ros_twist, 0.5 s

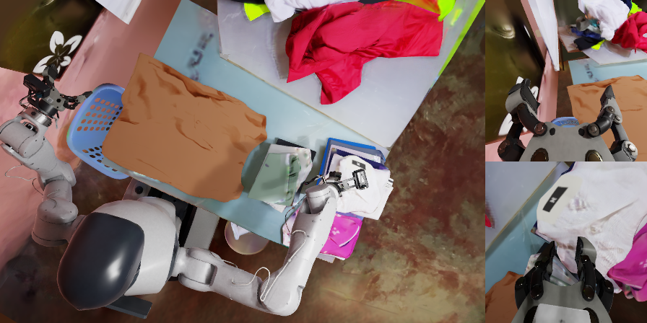R 434 -645 212, 35 -45 -82, -79 -61 0, 39. L 454 339 380, 92 -27 -27, -28 -96 -1, 121. Camera 489 -197 1419, -10 -5 -99, 35 -94 2

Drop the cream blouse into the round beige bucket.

right_twist: {linear: {x: 0.000, y: 0.000, z: -0.027}, angular: {x: 0.00, y: 0.00, z: 0.00}}
right_gripper: {position: 0.040}
left_twist: {linear: {x: 0.000, y: 0.000, z: 0.000}, angular: {x: 0.00, y: 0.00, z: 0.00}}
left_gripper: {position: 0.121}
